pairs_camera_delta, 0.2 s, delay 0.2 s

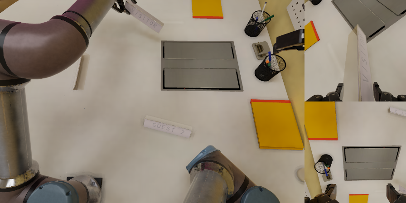R 346 -129 434, -1 -8 100, -100 -3 -1, 88. L -103 -456 854, 48 26 83, -50 87 2, 55. Camera 765, -1 -39 -92

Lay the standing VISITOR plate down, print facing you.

L: position x=-12 y=+16 z=+40 rotation rx=-20.3 ry=+0.9 rz=-23.3 grip=-20
